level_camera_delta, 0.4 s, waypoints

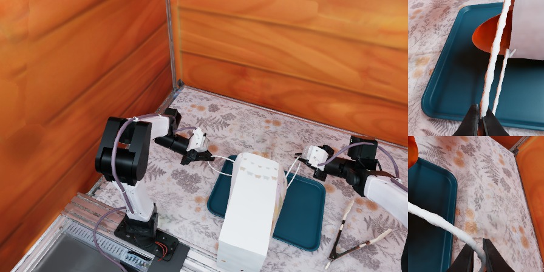R 316 674 513, -67 42 61, 33 -57 75, 9. L 32 715 535, 89 44 -16, -24 15 -96, 5. Camera 849, 1 75 66, 100 -1 0

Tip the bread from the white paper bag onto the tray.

R499515498492496508491 L497510498484498501495
